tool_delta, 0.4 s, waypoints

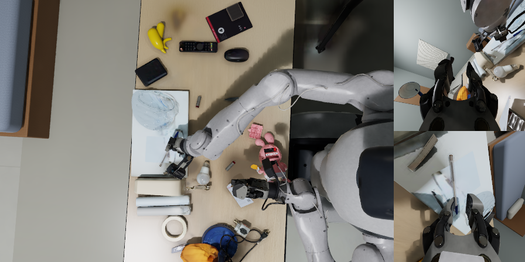R -96 1419 10, -57 82 -3, -75 -50 44, 25. L 142 1235 -127, -99 -8 13, 0 86 51, 27. Camera 1486, 1 100 5, 100 -1 0

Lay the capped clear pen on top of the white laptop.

R509523461498501501501 L500500500500500500501
